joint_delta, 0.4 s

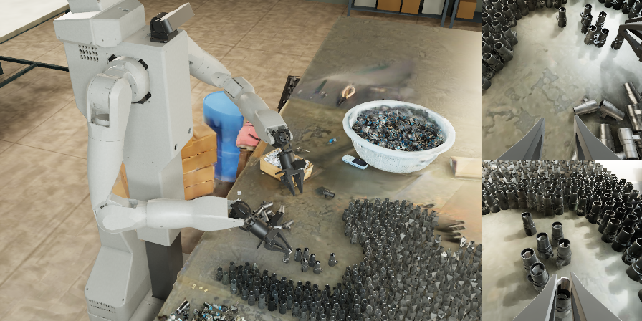R joints 3 -16 21 98 -27 -18 -34, 606 -185 60, 91 -16 -38, -17 -99 -1, 14. L joints 27 43 -51 -106 48 46 -2, 571 53 130, 49 -51 -71, -72 -69 -1, 30. Camera 899 -1446 1310, -29 77 -56, 94 35 0

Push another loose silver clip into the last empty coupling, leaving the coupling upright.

R504499504491509532506496 L500500500500500500500501
